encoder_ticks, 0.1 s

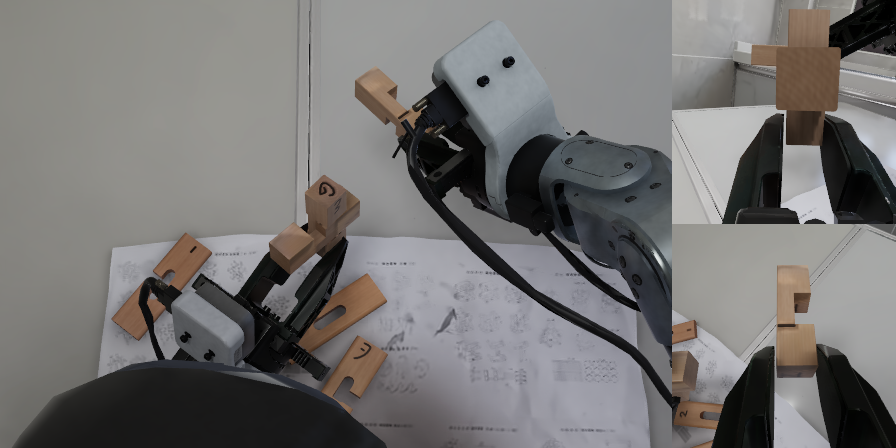R joints -62 -40 22 -3 51 65 20, 359 -39 153, 46 64 -62, 75 -65 -11, 19. L joints -4 11 -25 5 -15 -32 -8, 284 19 115, 86 -46 23, -50 -85 15, 19. Camera 72 -23 737, 34 5 -94, 16 -99 0
1337,1588,2295,2012,2632,2782,2277,19,1999,2175,1761,2105,1877,1689,1952,19

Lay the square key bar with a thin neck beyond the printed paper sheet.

1434,1744,2322,2045,2531,2650,2086,0,2015,2233,1803,2095,1789,1672,1892,0
